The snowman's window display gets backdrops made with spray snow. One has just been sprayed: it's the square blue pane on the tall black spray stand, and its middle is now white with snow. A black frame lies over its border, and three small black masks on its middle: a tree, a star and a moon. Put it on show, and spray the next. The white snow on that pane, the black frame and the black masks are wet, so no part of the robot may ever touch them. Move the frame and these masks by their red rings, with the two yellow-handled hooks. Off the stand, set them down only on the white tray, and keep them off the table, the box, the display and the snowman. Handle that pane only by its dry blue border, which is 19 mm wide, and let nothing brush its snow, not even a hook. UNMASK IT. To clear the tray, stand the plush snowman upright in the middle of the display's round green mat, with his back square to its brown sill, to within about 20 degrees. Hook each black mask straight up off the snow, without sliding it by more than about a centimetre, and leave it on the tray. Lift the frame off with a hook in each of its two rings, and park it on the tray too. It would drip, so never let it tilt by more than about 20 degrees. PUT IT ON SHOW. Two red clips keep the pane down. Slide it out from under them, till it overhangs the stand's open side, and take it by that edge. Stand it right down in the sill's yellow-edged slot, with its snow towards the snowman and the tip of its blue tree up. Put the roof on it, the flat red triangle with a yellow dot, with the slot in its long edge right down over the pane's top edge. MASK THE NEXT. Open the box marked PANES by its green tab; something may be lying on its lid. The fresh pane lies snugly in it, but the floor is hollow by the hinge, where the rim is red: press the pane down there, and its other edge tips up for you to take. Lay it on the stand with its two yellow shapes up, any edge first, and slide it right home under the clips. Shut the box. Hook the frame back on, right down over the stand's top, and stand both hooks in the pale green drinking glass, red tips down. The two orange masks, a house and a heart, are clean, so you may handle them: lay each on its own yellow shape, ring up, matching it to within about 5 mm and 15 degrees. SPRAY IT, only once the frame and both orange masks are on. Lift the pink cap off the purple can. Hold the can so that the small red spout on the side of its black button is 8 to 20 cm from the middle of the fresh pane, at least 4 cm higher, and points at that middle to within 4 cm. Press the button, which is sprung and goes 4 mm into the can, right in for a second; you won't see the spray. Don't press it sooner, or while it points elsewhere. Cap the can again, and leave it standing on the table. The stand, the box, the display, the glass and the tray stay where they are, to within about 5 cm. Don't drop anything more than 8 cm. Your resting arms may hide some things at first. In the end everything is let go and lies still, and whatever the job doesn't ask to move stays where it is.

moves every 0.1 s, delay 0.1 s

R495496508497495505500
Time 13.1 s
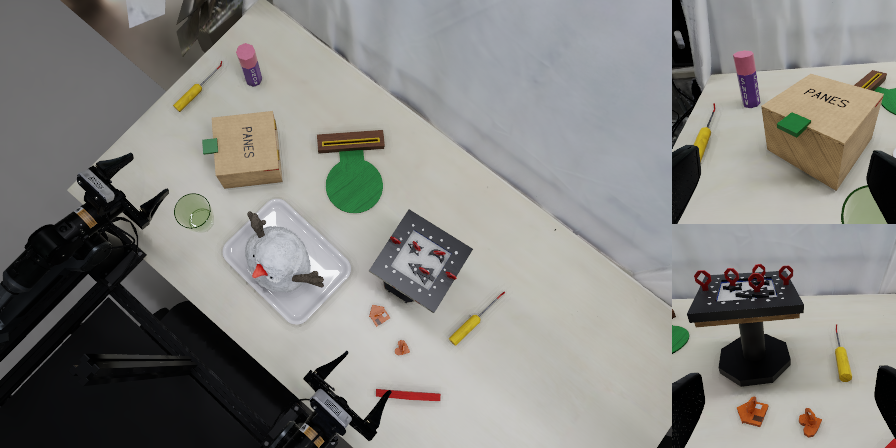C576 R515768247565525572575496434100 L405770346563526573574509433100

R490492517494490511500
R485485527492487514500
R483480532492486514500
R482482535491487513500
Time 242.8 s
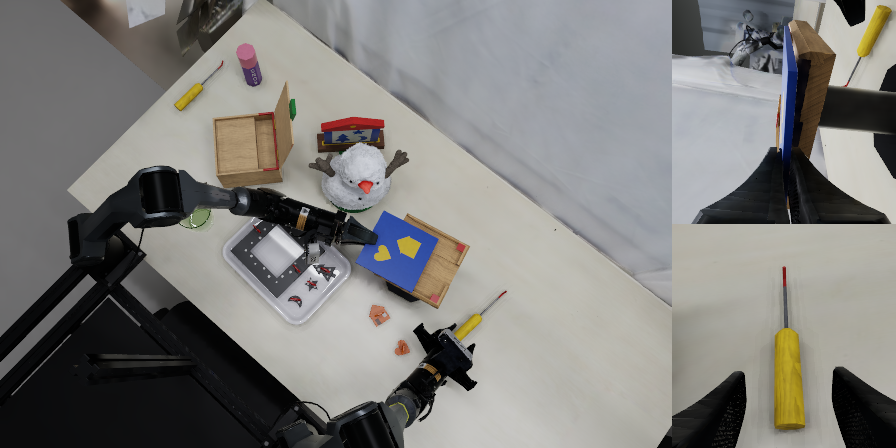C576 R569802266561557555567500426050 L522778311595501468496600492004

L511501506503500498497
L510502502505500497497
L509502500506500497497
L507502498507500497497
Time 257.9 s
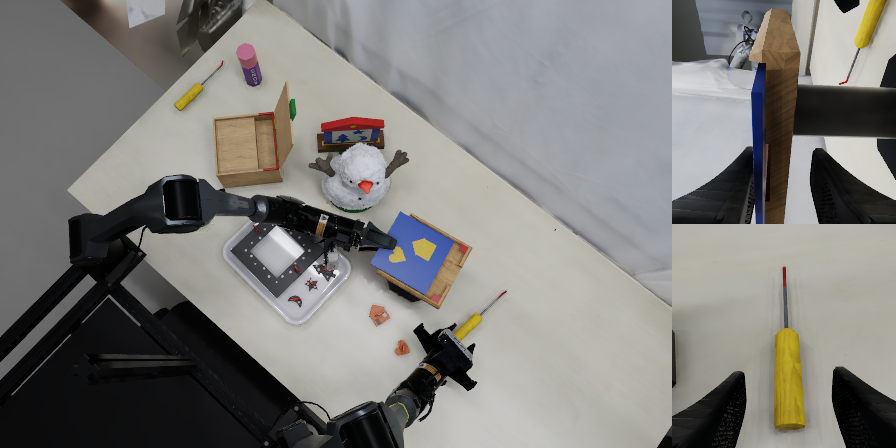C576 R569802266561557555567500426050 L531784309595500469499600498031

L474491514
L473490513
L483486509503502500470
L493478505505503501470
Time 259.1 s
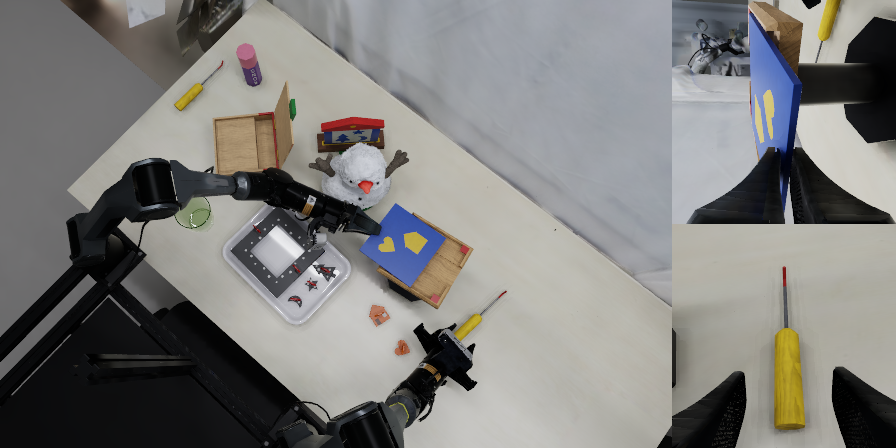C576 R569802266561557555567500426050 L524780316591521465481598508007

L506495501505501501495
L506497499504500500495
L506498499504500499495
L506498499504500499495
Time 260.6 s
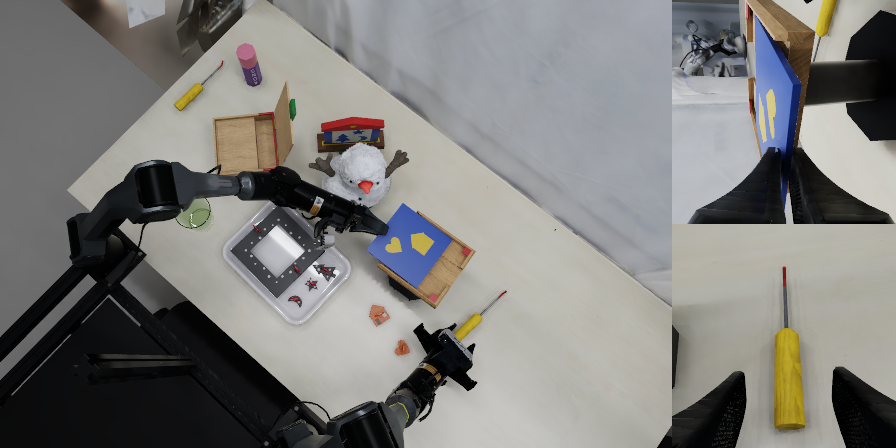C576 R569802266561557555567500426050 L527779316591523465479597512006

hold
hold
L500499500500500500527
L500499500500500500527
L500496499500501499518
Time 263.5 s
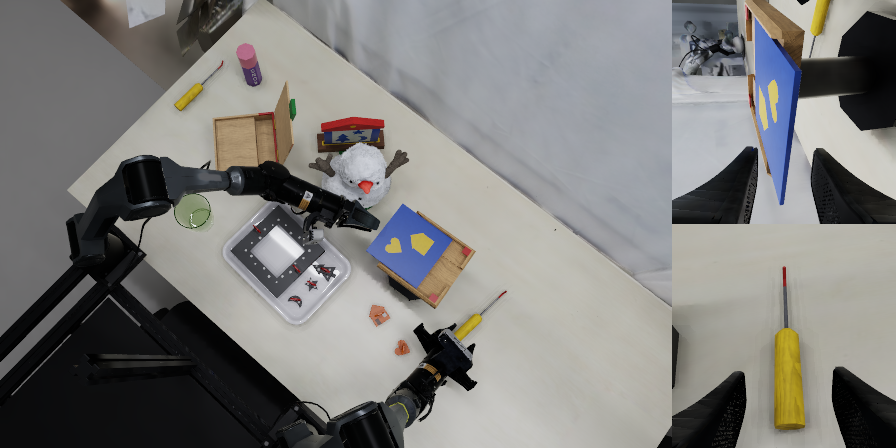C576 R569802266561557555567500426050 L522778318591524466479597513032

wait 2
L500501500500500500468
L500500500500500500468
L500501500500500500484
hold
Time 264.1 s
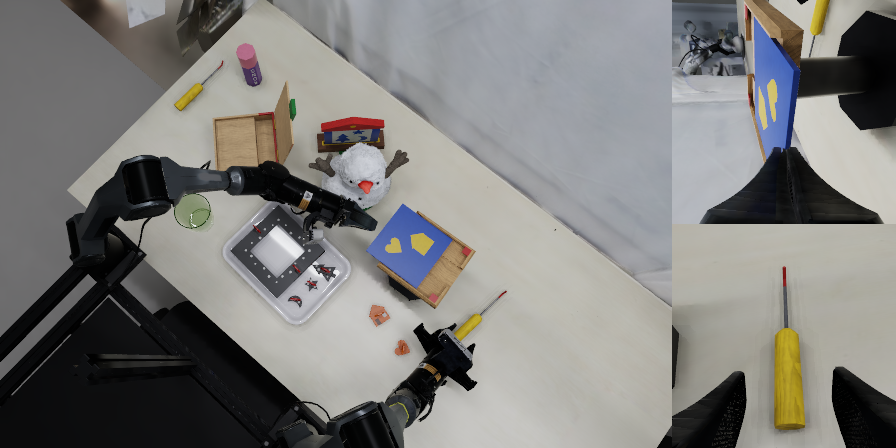C576 R569802266561557555567500426050 L522778318591524466479597513000

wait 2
L502502501
L504502503
L506503504
L508503505
L508502503
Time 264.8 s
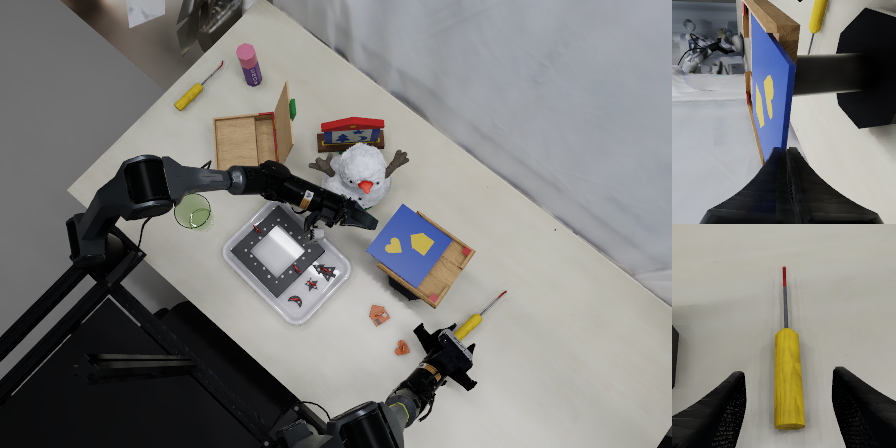C576 R569802266561557555567500426050 L522779319591524466478597512000

L508502500
L507501498
L507501497
L507501497
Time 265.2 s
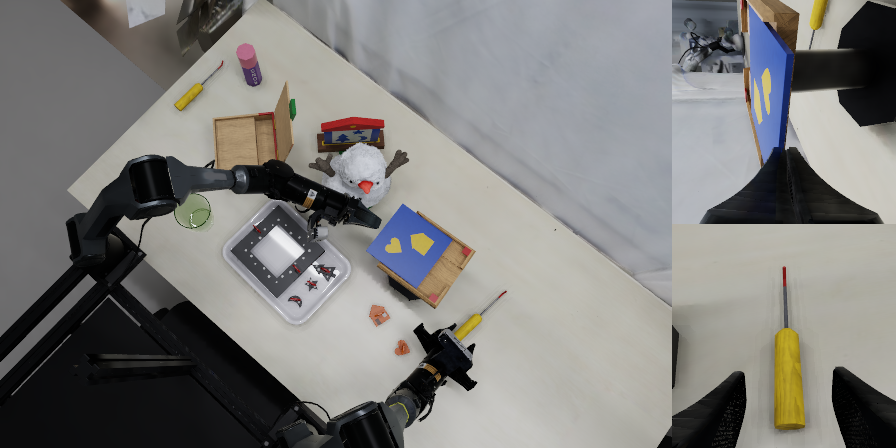C576 R569802266561557555567500426050 L524780320591524466479597512000

L507501496
L508501494
L508501494
L508501494
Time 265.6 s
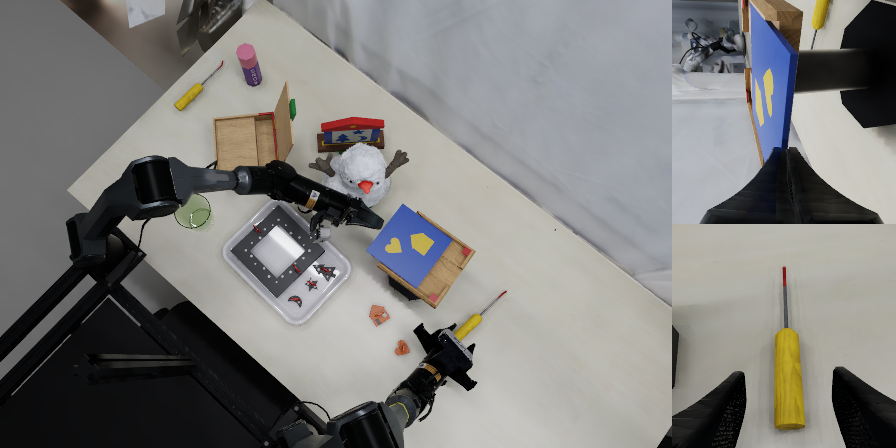C576 R569802266561557555567500426050 L526780319591524466479597512000

L508501494
L508501494
L508501493
L508502493
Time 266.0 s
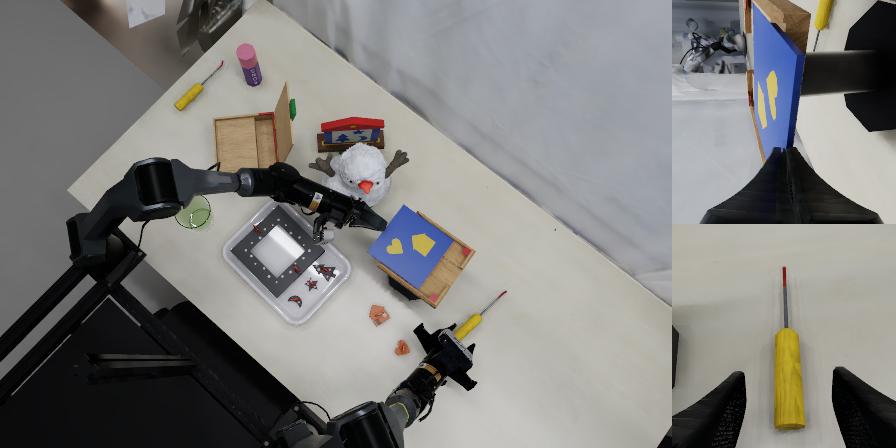C576 R569802266561557555567500426050 L527779318591523466480597512000

L508502493
L508502493
L508503492
L508503492
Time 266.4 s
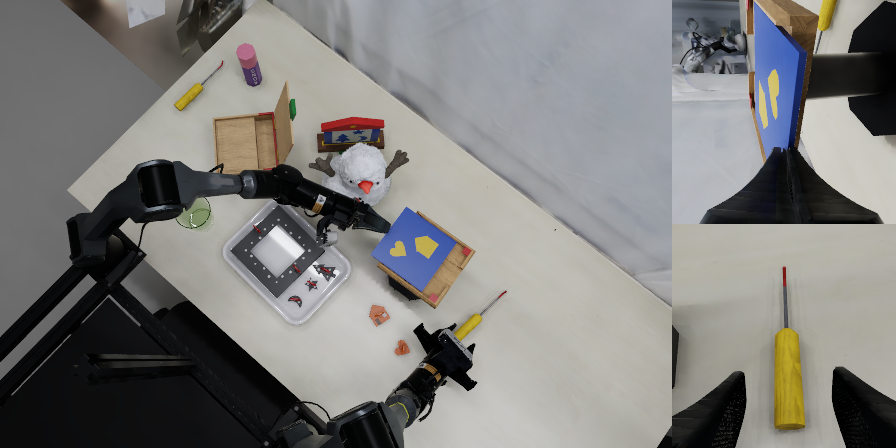C576 R569802266561557555567500426050 L529779317591523466480597512000

L508503492
L508502493
L508502493
L508502493
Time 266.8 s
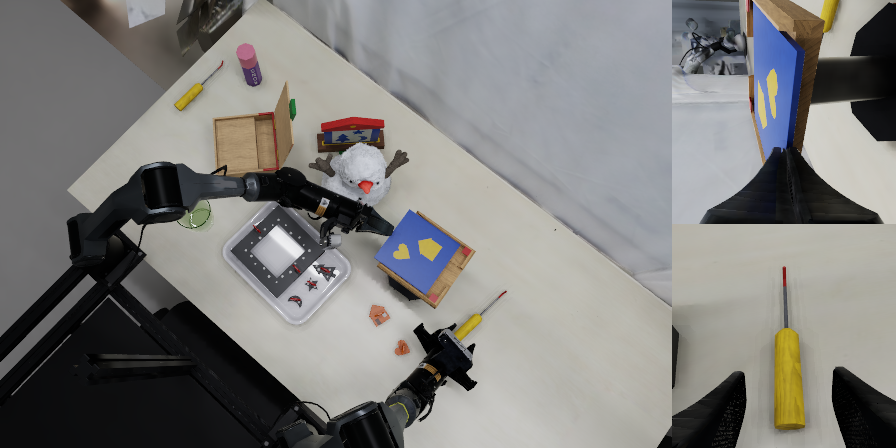C576 R569802266561557555567500426050 L531779316591523466479597512000

L508502492
L506502493
L505503495
L503503496
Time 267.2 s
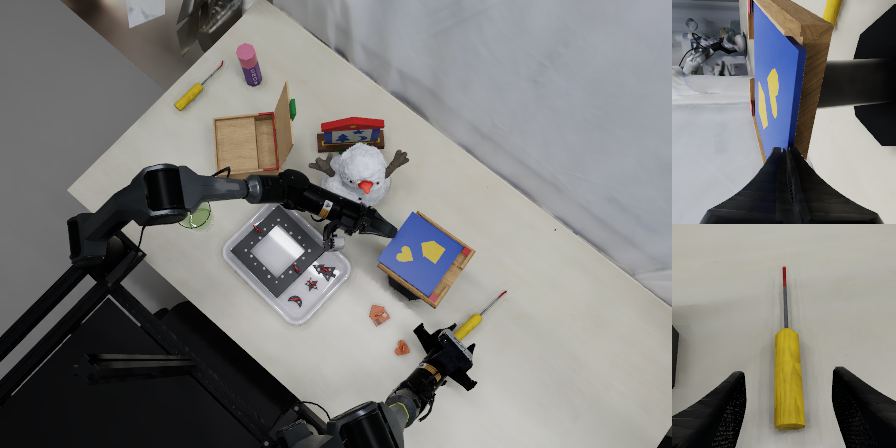C576 R569802266561557555567500426050 L532779315591523466479597512000

L503502497
L503502497
L503502496
L502502497
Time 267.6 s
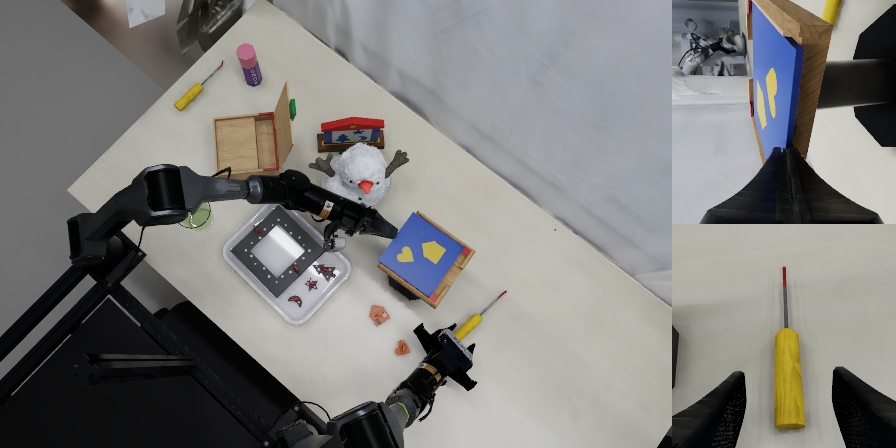C576 R569802266561557555567500426050 L533780315591524466479597512000

L501502498
L501502499
hold
hold
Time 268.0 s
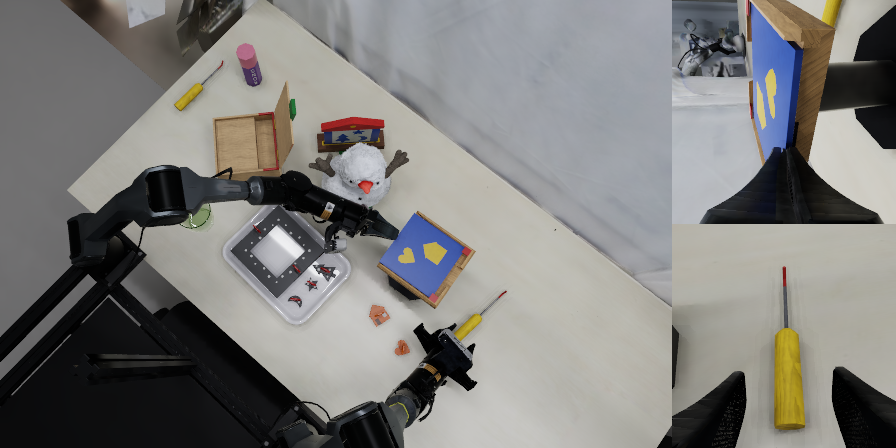C576 R569802266561557555567500426050 L533780314591524466479597512000

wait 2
L501501499
L502501498
L503501497
L503501497
L503501497
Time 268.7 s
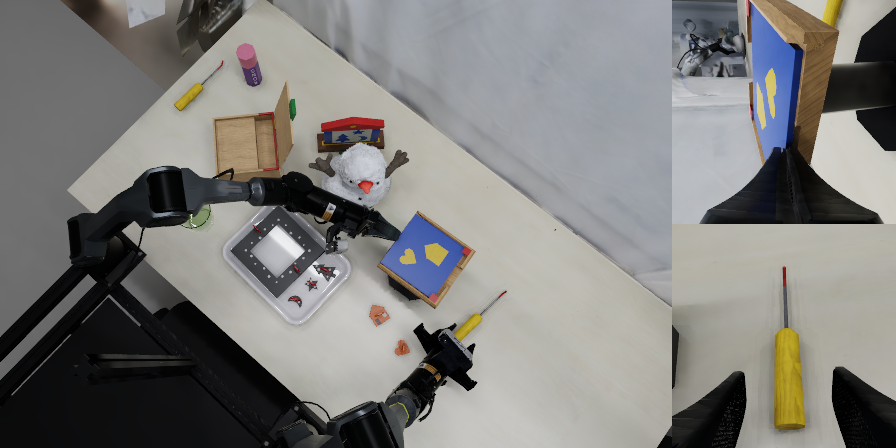C576 R569802266561557555567500426050 L534780313591524466479597512000

L503501497
L503501497
L503501497
L502501498
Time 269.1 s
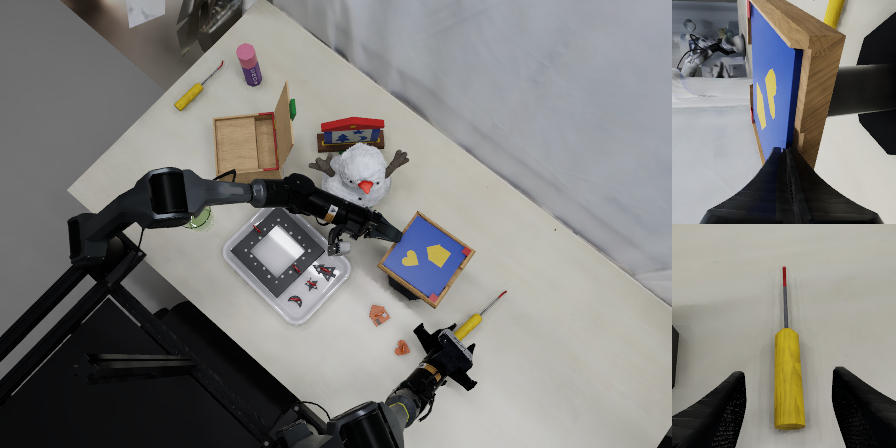C576 R569802266561557555567500426050 L535780313591524466479597512000

L501501499
hold
hold
L489494505499499500540
L479488510498498500540
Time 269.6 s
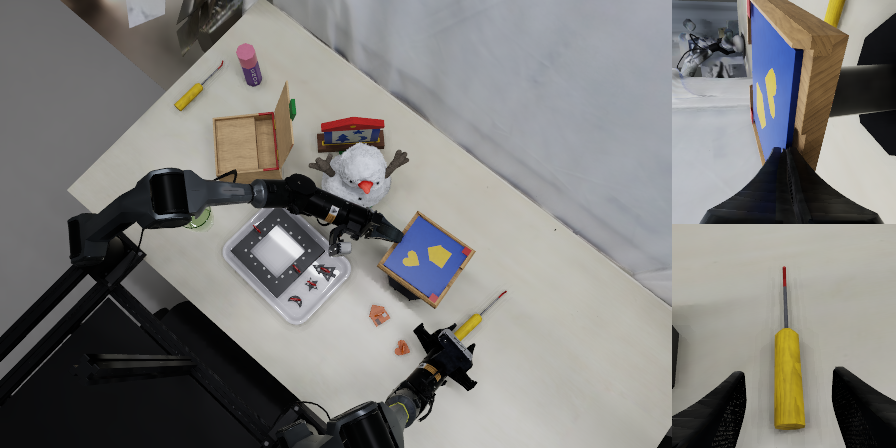C576 R569802266561557555567500426050 L535779312591524466479597512012

L477488513494493502540
L481494515489488503528
L486489520486483503514
L489481523485480502500
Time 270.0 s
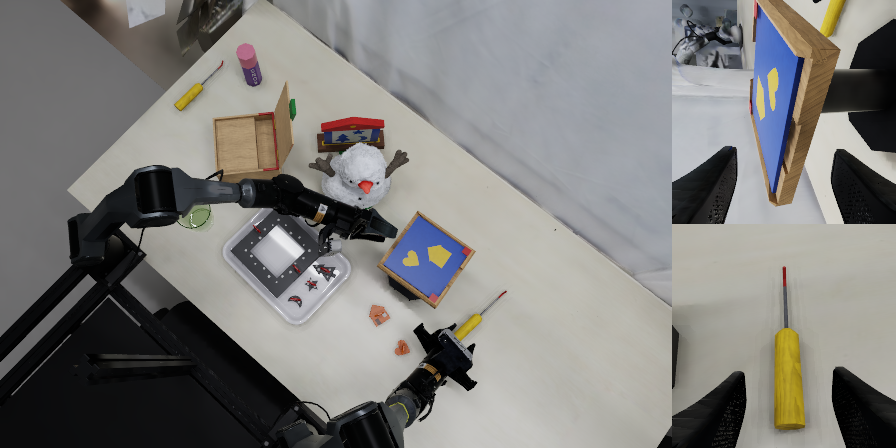C576 R569802266561557555567500426050 L529778314592525471474597503058

L488478524485479502500
L486479524485479503500
L484479525485480504500
L483479526485480505500
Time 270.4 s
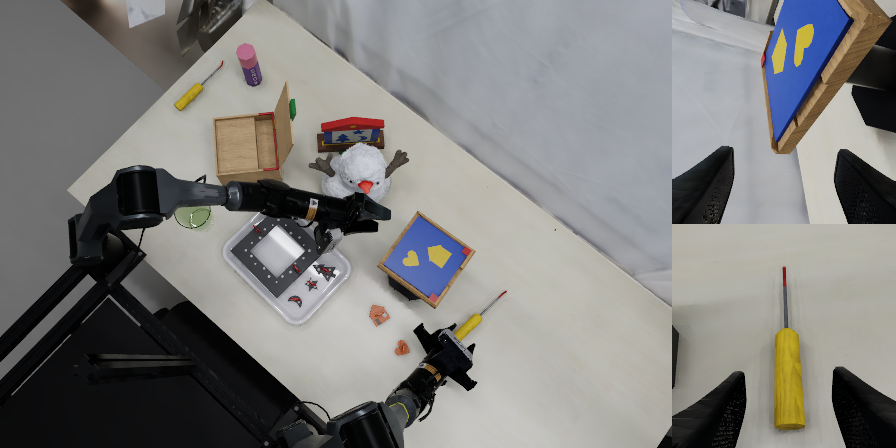C576 R569802266561557555567500426050 L525773322596528491471593479060

L481477527485480506500
L480476527484480506500
L478474528484480507500
L477474530484480507500
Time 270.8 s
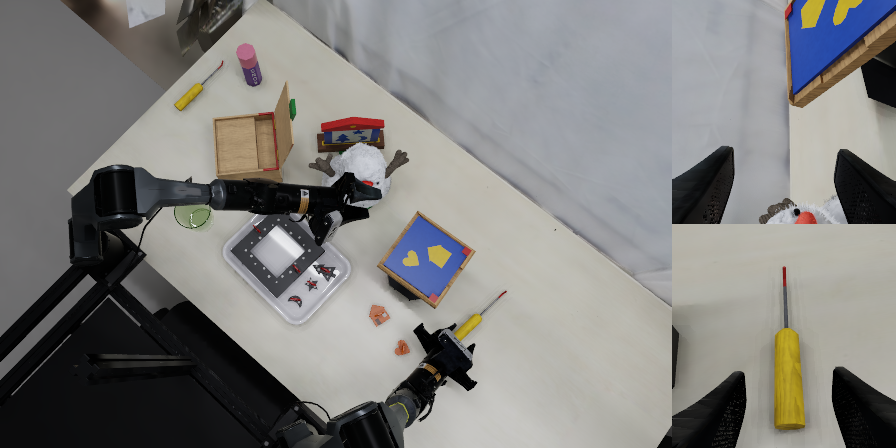C576 R569802266561557555567500426050 L521768329594535506470587461060

L475473532484479507500
L476470533486480507500
L474468534485481506500
L473469534484482506500
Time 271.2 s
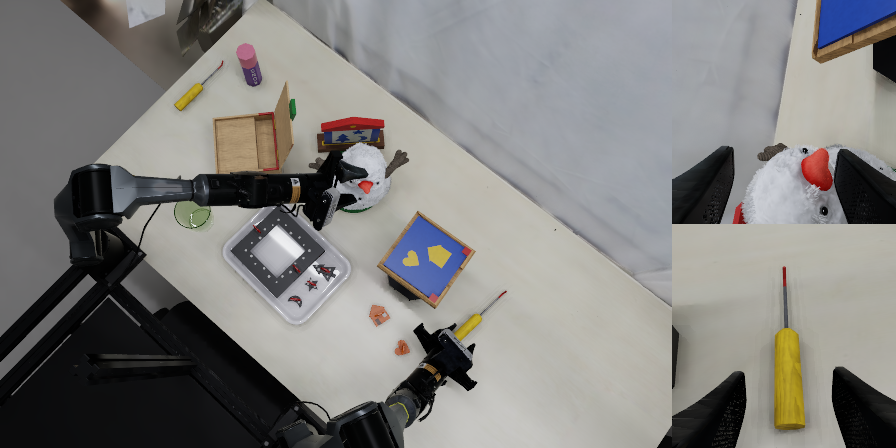C576 R569802266561557555567500426050 L514762337586547520473576441060

L470471534483482504500
L469472535483482503500
L478478525488487501500
L478479524487488500500
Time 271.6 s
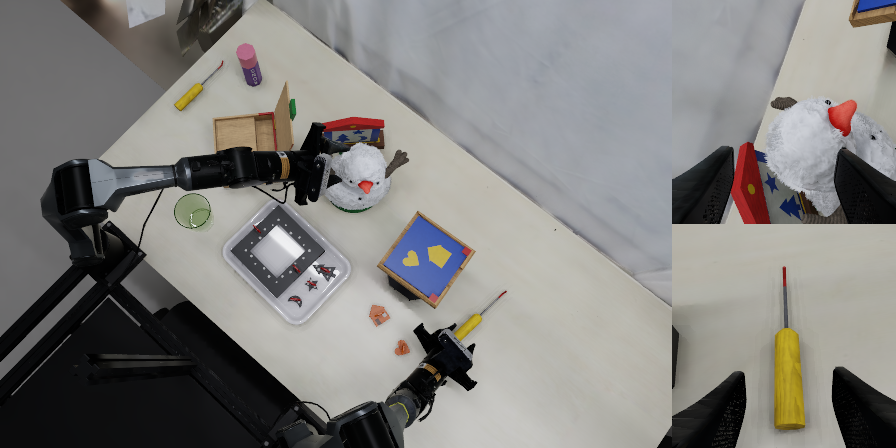C576 R569802266561557555567500426050 L505755348576558528482561423060

L475478527485488500500
L480480521488491499500
L477479524487490498500
L474480526484490498500
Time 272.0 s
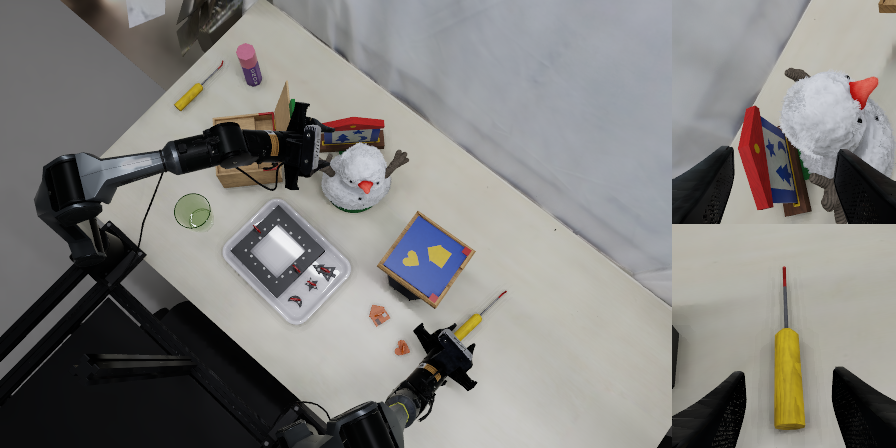C576 R569802266561557555567500426050 L499752354572564527489549414060

L480482520488493497500
L477483523487492497500
L474484526485491497500
L480485519488494497500
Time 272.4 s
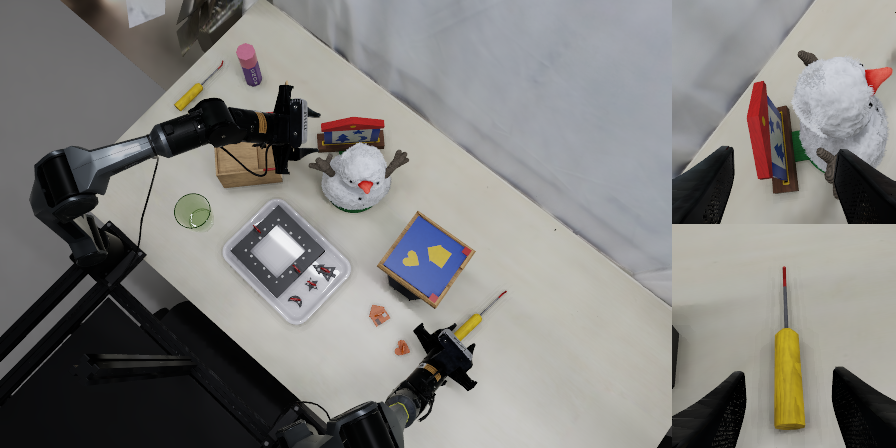C576 R569802266561557555567500426050 L491750362568569522499532405060

L479486521488494497500
L479488520488494496500
L479490519488494497500
L485489515493496497500
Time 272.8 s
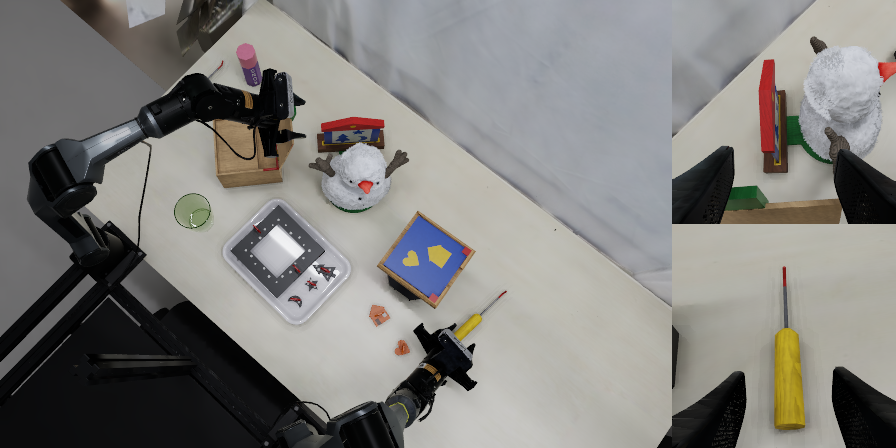C576 R569802266561557555567500426050 L484749369567572517507516402060

L488490512494497497500
L489492511494497497500
L489494511494497497500
L490494512495497497500
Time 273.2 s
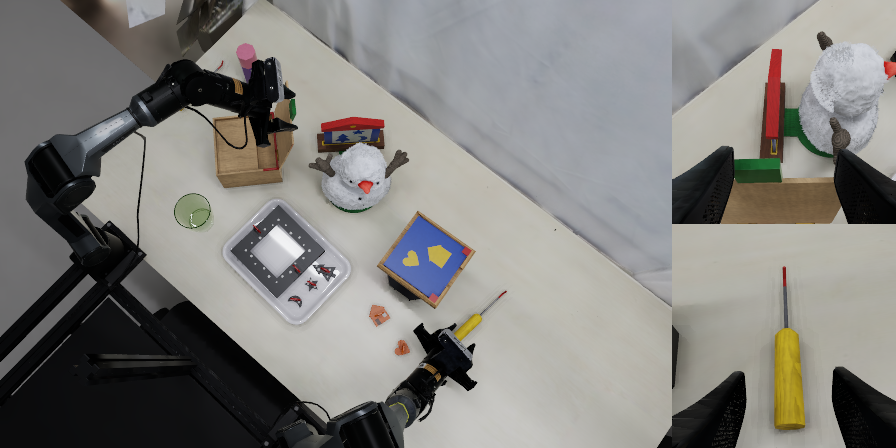C576 R569802266561557555567500426050 L481749372567573513511508401060

L492495511496498497500
L493495510497498498500
L493495509497498498500
L492495509497498498500
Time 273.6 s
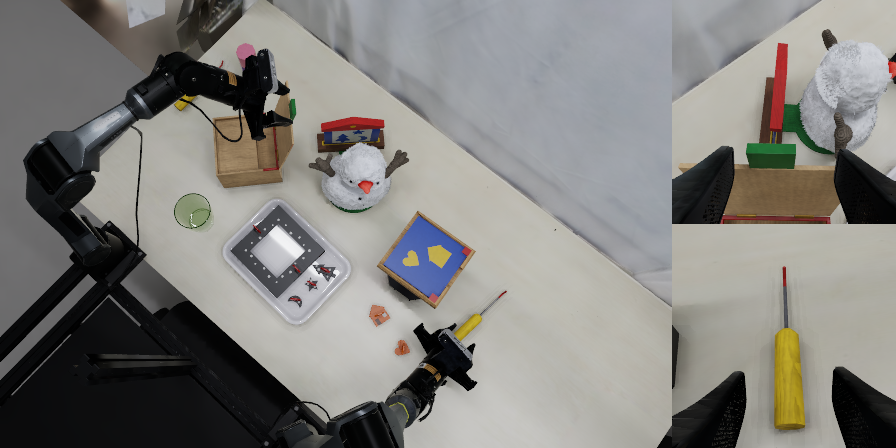C576 R569802266561557555567500426050 L479749374567573511513503401060

L494495508497498498500
L496495507
L498494505
L499494504
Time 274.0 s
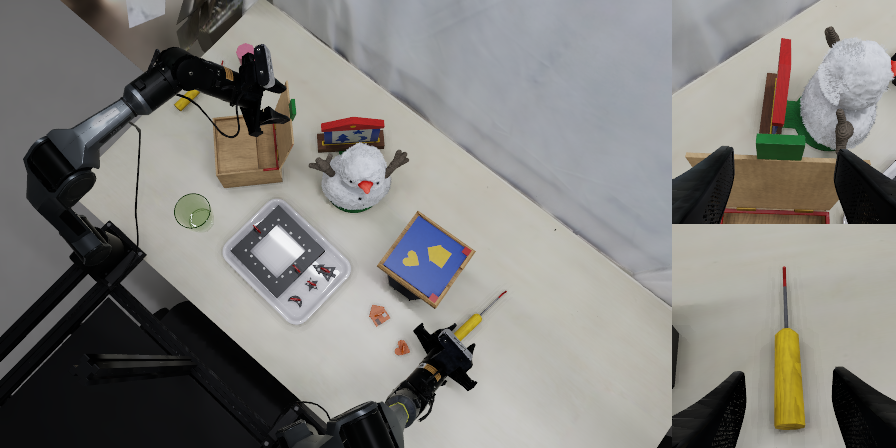C576 R569802266561557555567500426050 L477749375567574510515500401060

L499493504
L499493504
L499494503
L499496502
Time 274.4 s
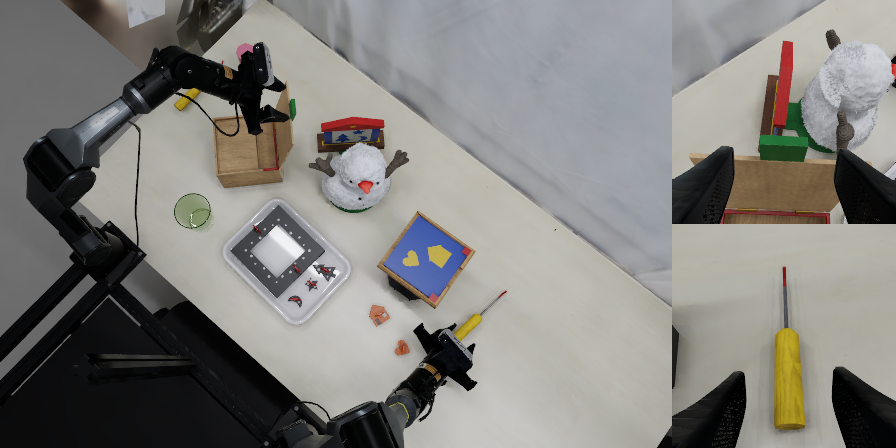C576 R569802266561557555567500426050 L477748376568573510515499401060

L499497501
L499498500
L500498500
hold
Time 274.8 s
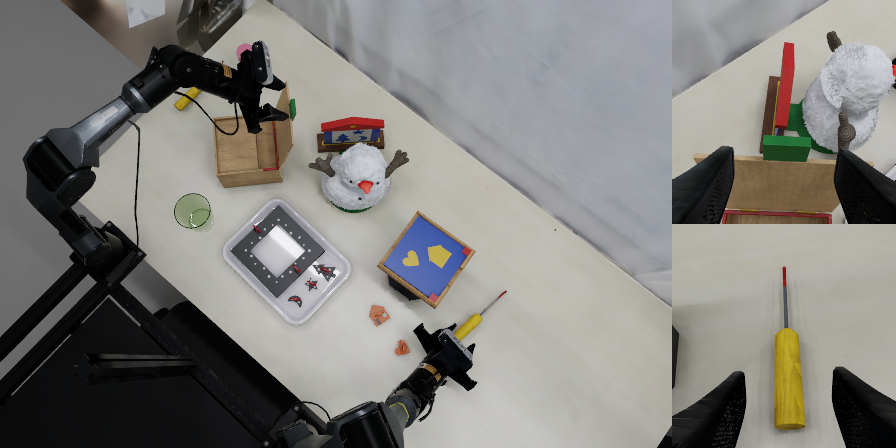C576 R569802266561557555567500426050 L477748376568572510515500401060

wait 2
L505506499
L509514499501501499500
L512519500
L514524499
L514525499
L514524500
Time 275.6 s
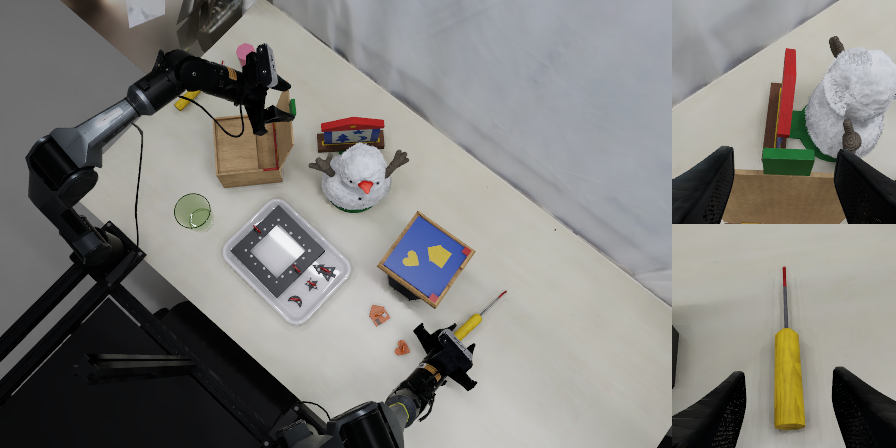C576 R569802266561557555567500426050 L481752377570571511515501401060

L510518500498500502495
L506513499499500502495
L503509499499500501490
L502506499499500501490
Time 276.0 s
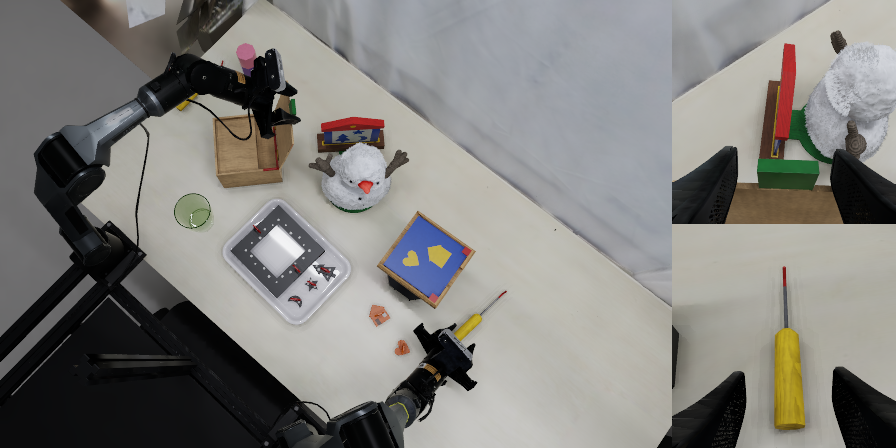C576 R569802266561557555567500426050 L483755377569571510514501401053

L502506499500500501490
L502506499499500501490
L502506500499500501490
L501505500500500501490
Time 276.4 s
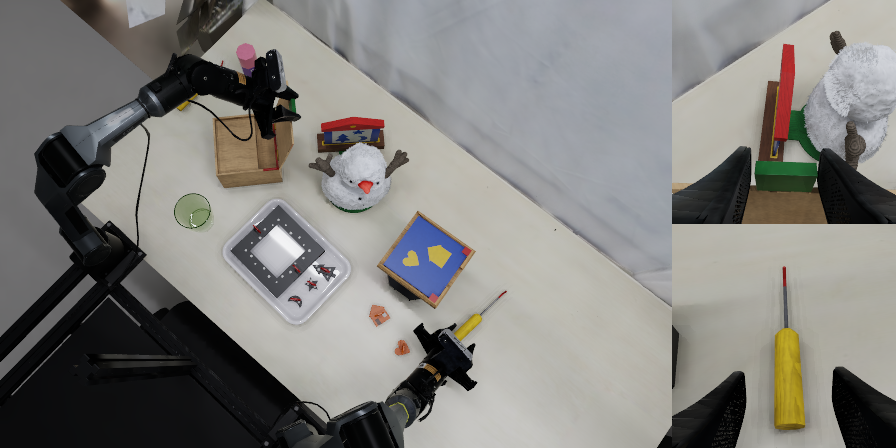C576 R569802266561557555567500426050 L483756377569572510514500401036

L500503500500500500490
L500502500500500500490
L500502500500500500495
L500501501500500500495
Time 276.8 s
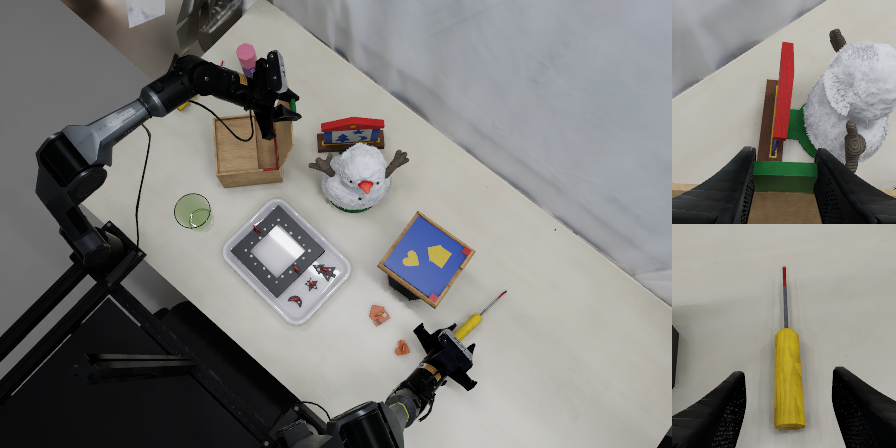C576 R569802266561557555567500426050 L483756376569572510514500401034

L493500501500500501495
L486498500500499501505
L477497499
L469496497499500502500
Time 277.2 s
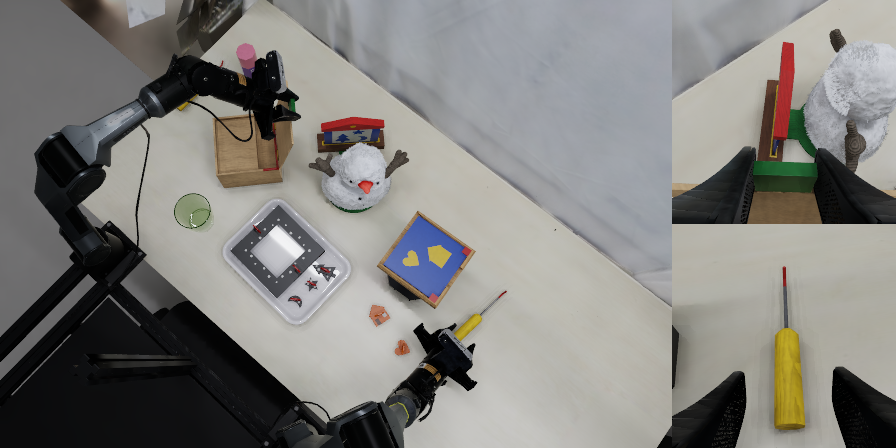C576 R569802266561557555567500426050 L482756376569571510514501401034

L460497496499500504500
L454499494499501505500
L450504494499501505500
L449508494499501505500
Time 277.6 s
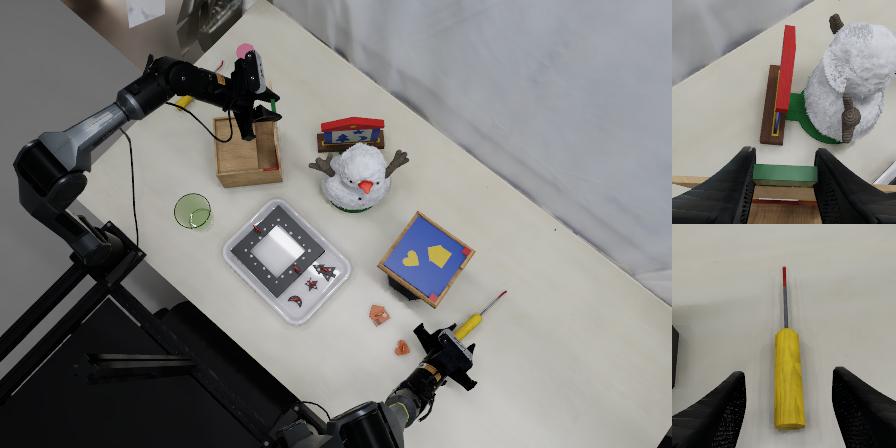C576 R569802266561557555567500426050 L470754375568573511515500401034

L455510494499501504500
L456515494499501505500
L455519494500501505500
L453523494500502505500
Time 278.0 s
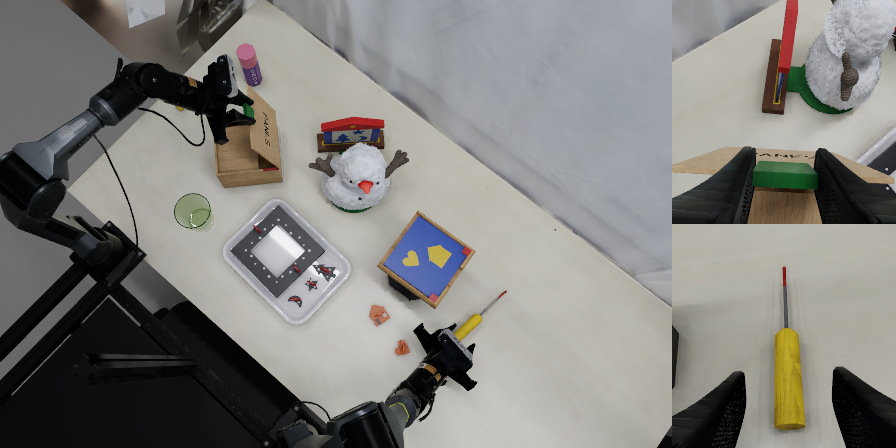C576 R569802266561557555567500426050 L458756374567574511516500401034

L466518495500503505500
L469521496501503505500
L468526495501503506500
L462532495501503506500
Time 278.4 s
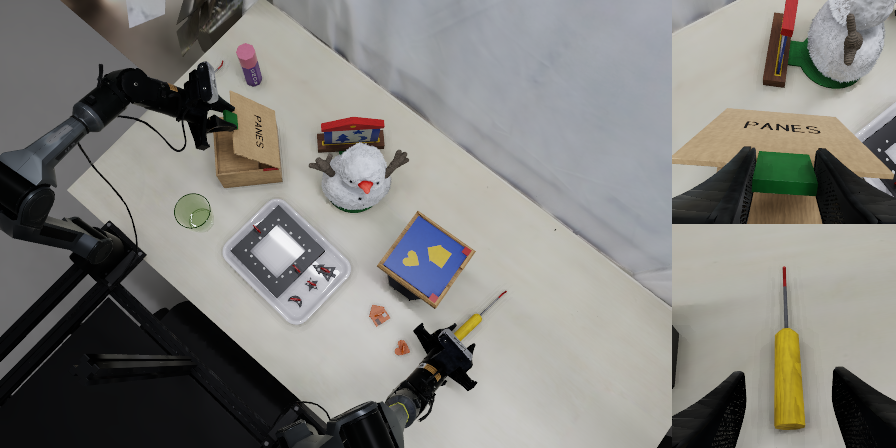C576 R569802266561557555567500426050 L448761372565575510517498402034

L472525496501504505500
L476527496502503505500
L476531497502503505500
L475534496502503505500
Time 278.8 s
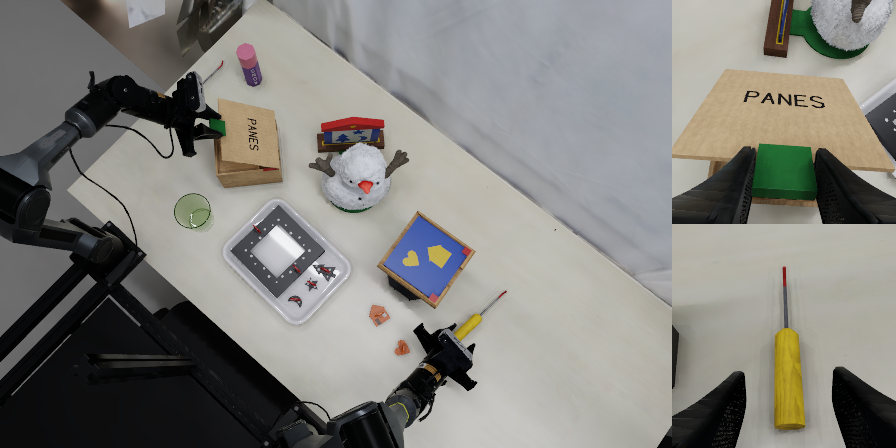C576 R569802266561557555567500426050 L440769371563577510517499401034

L478536497501503505500
L481535497500502505500
L484533498500502505500
L487530498500502505500
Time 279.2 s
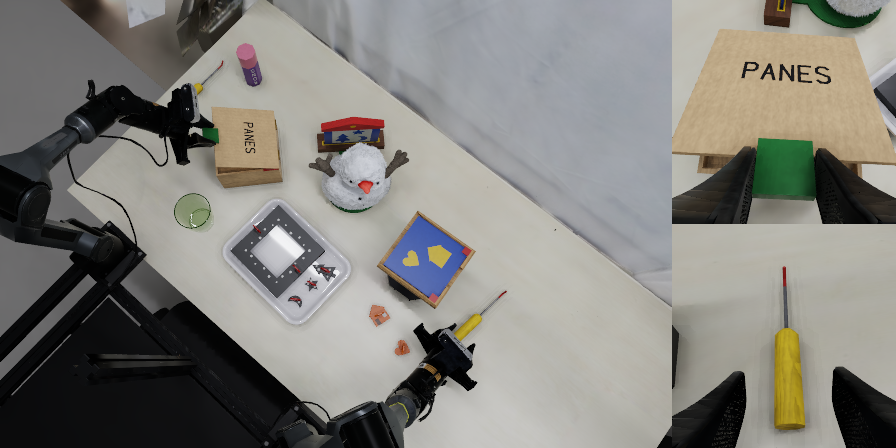C576 R569802266561557555567500426050 L434780370560579510516500401034

L489526499500501504500
L491522499500501503500
L492519499
L493517499
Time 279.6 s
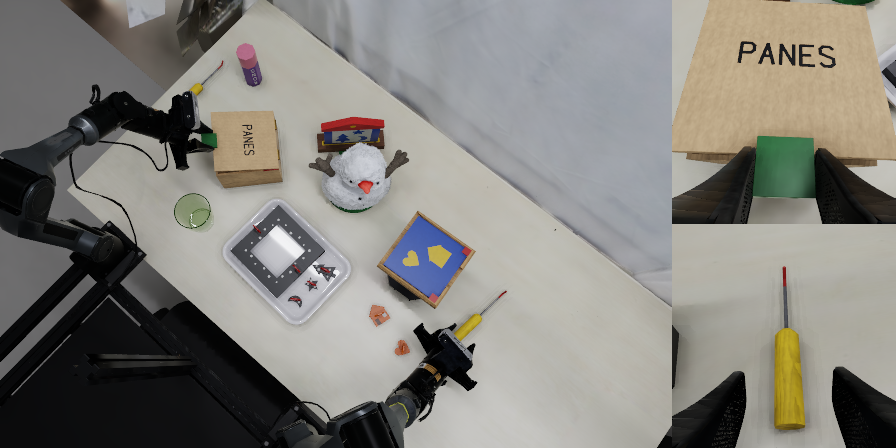C576 R569802266561557555567500426050 L433785370559580509515501401034

L494516499
L495516499499500503500
L495516498499501503500
L495515499499500503500
